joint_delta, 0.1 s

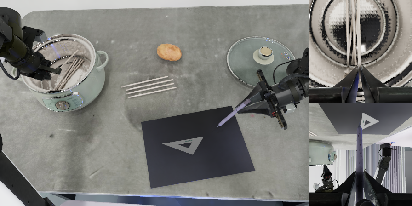R joints -2 117 86 -87 -61 58, 316 -159 138, -21 88 -42, -97 -23 1, 9. L joints 14 108 98 -68 6 30, 397 392 145, 20 -6 -98, -27 -96 0, 3. Camera -3 6 720, 49 9 -87, 7 -100 -7

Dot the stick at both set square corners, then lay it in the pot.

R500500500500500500491 L488540517476470491497
